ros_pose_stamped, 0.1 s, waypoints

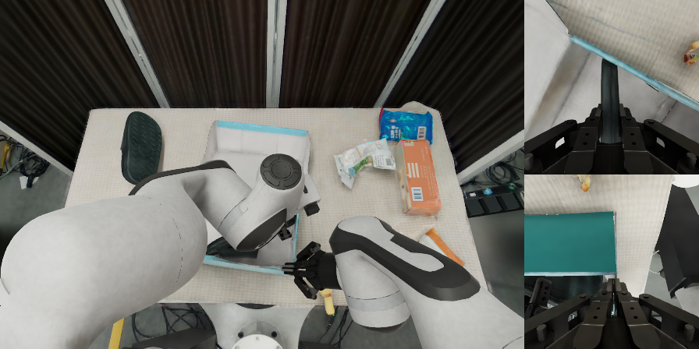R 281 -59 119, 3 71 -70, -100 4 0, 1. L 397 -14 104, 0 0 -100, -89 -46 0, 15. Camera 189 -9 903, 39 5 -92, 11 -99 -1
right_pose: {position: {x: 0.2811, y: -0.0588, z: 0.1188}, orientation: {x: -0.640, y: 0.665, z: 0.266, w: 0.278}}
right_gripper: {position: 0.0013}
left_pose: {position: {x: 0.3969, y: -0.0142, z: 0.1043}, orientation: {x: 0.854, y: -0.521, z: 0.001, w: 0.001}}
left_gripper: {position: 0.0150}

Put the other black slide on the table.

right_pose: {position: {x: 0.2799, y: -0.0597, z: 0.1155}, orientation: {x: -0.639, y: 0.668, z: 0.266, w: 0.273}}
right_gripper: {position: 0.0001}
left_pose: {position: {x: 0.3959, y: -0.0144, z: 0.1919}, orientation: {x: 0.853, y: -0.522, z: 0.000, w: 0.001}}
left_gripper: {position: 0.0003}
